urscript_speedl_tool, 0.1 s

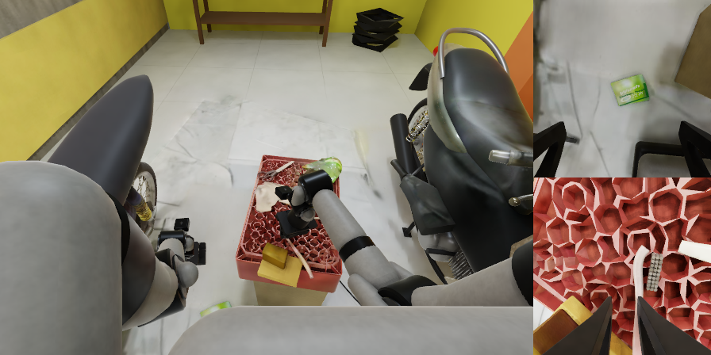R 55 667 414, -29 95 8, 89 24 40, 20. L -260 807 412, -4 94 34, 100 1 10, 89. Base. Camera 1333, 0 72 69, 100 0 0

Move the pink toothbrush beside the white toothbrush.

speedl(in_tool([-0.013, 0.022, -0.004, -0.03, -0.01, 0.09]), a=5) # right
rq_move(196) # right
speedl(in_tool([0.000, 0.000, 0.000, 0.00, 0.00, 0.00]), a=5) # left
rq_move(3) # left
set_base([0.000, 0.000, 0.00])
